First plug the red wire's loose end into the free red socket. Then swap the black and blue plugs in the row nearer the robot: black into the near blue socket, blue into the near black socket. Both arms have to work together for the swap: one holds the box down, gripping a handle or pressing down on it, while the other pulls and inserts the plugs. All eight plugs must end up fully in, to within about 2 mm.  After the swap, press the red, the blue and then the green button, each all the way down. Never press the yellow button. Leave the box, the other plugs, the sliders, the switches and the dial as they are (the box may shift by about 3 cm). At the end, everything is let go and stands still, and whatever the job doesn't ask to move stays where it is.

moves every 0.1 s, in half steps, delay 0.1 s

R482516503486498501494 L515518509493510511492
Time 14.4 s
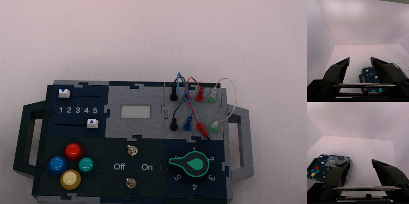C564 R562612319485558580599506515069 L438603335520543588598490482069

R466532505472496500494 L529536516483520519492
R448536506466492499491 L542544521480528524487
R446530506466492497494 L546536523482530521491
R446528504467494492491 L548534522483532519487
R448526504469498488494 L548534520483532517491
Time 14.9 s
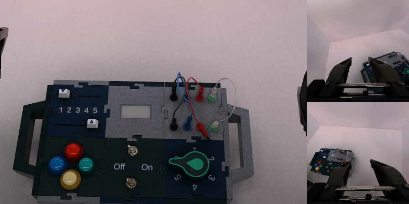C564 R553621318484576563598509515057 L445616338528561574593504463049

R446522502473498486491 L550534518483534515487
R448522500475498484493 L550534518485534515491
R448518498481500481490 L551534516487536513487
R446518496483500481493 L553534514489536511491
R445518494486500479491 L553536512489536509487
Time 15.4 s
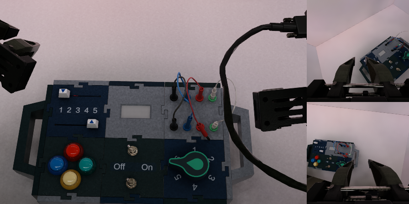C564 R543628317494589546599500513042 L456628340537575555577508437029

R447516494488502477494 L555536510491536509491
R446514496492502477491 L555536508490536507487
R446514496496502476493 L557536508490536505491
R446516496500502476491 L557538506492536503490
R446518496504502476494 L556538504494538500494
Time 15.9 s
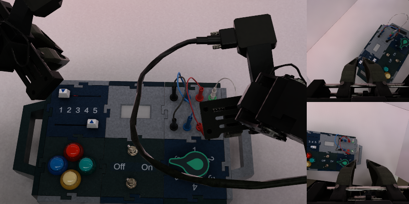C564 R532635314513592537598482510029 L466640340545583534554506416008

R446522498508500475494 L556536502496536498492
R446526500512500475500 L554538502494536498500
R450526504516498479500 L552534500496532496500
R456526505517498483500 L546528500498528494500
R462520507515498487500 L540520501500522494500
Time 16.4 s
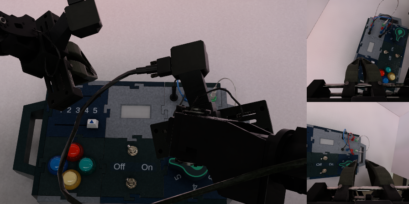C564 R523644313530585542593463508024 L476652338551585515528500404000

R475504508512498495500 L527502506502512494500
R479502508512498497500 L523498506502510494500
R478502506512498497500 L523498506504510494500
R478504506512498497500 L523498506504510496500
R478500506510498499500 L520496504504508496500
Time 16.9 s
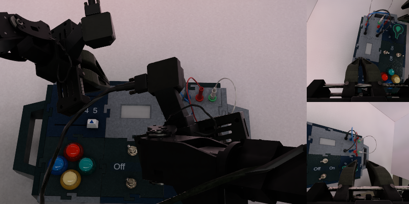C564 R520648314535581548590457506024 L480657337553584509519498402000

R478500506510498499500 L521494506504508496500
R480500506510498499500 L519494507504508494500
R480498506510498499500 L519492507502508494500
R480496504508498499500 L516492505502506494500
R482492503506498502500 L515488507504504496500
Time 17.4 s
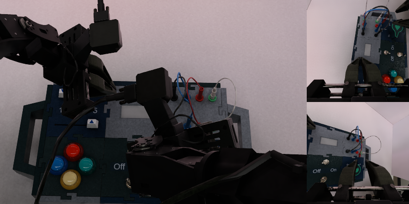C564 R518652314538577551588453506024 L482660336555584504513497401000

R486488503506500504500 L513482509506502496500
R488484505506500506500 L511480509506500496500
R488484505504500506500 L509482509
R490484503 L507480510
R490484503504500504500 L507480508
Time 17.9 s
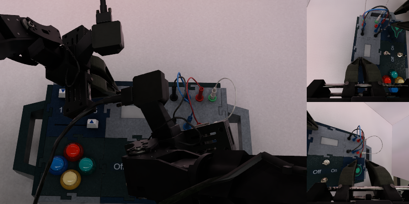C564 R517652314538577551588453505024 L483660336555583504512497401000

R490484503 L507482510
R492488503 L507484508
R496492502 L504488504
L502492502
hold
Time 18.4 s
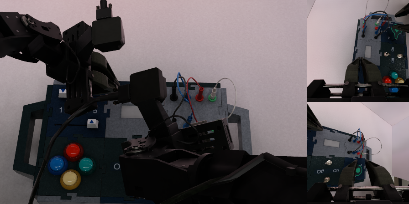C564 R516650315537577553589454505024 L484658337556582506513499401000

hold
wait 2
R505514510494502500500 L504520506
R508524519490504499500 L507532512502498500500
R508526521488504499500 L507536510
R513526519492504499500 L502532502
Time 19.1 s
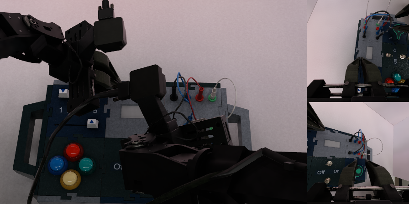C564 R516652317537579550589455506024 L485660339557582508512501401000

R513526513 L500528498
R513526511 L498524496
R515524511 L496520494
R517524509 L494520494
R519526509 L493522490
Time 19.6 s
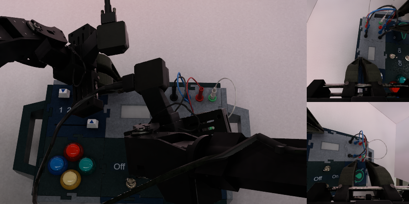C564 R517655319536580549590456506024 L485662339557581508513501401000

R518522505 L493520490
R518518501498502494500 L493524488
R518516499496502494500 L491528489
R516512497 L491526487
R516512499 L491522487
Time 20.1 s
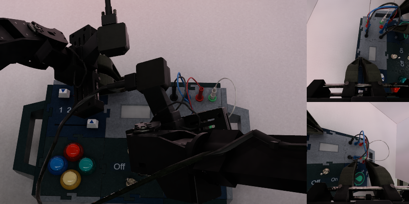C564 R517656320536580549590456505024 L486663340558581509513502401000

R514512497 L491522487494498502500
R512510497 L489522485494500502500
R508506497 L489524485494500504500
R504504498 L489522485494500504500
L491522485494500504500
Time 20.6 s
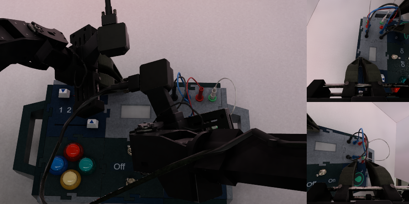C564 R519658320538580547589455505024 L486663340559581509513503401000

L491522485494500504500
L489522487494498504500
L489522487494498504500
R500498500502500500477 L489520487494500504500
R500498500500498500477 L489520487494500504500
R498498500500500500490 L489522487494498504500
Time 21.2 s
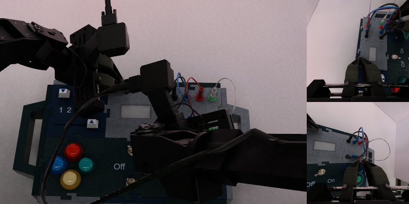C564 R519658320538579547589454506006 L486663340559581510513502401000

R500500500500500500495 L491522485494500504500
R498498500500500500495 L491520485494500504500
R498500500500500502495 L489520487494500504500
R500488504505500508495 L489522485494500504500
R501476510509500515495 L489520487494500504500
R499476512514502525495 L491520485494500504500
R499484514519502533495 L489520487494500504500
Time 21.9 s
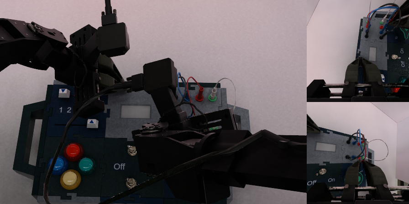C564 R519656321532580550592461504006 L486663340559581510513502401000

R501490512521500535495 L489520487494500504500
R499492512523498536495 L489520487494500504500
R499494512521498535495 L491522485494500504500
R499494512521496535495 L491522485494500504500
R501494510518496531495 L489522485494500504500
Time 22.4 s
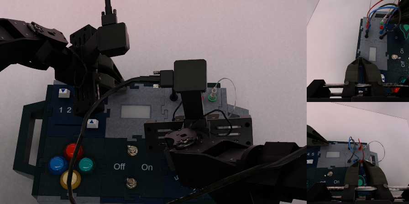C564 R519655323511577563599488498006 L486663340559581510513502401000

R503496508518496529495 L489520487494500504500
R500498504511496515495 L489522485494500504500
R500498502506496506495 L489522487494498504500
L489520487494498504500
L489522485494500504500
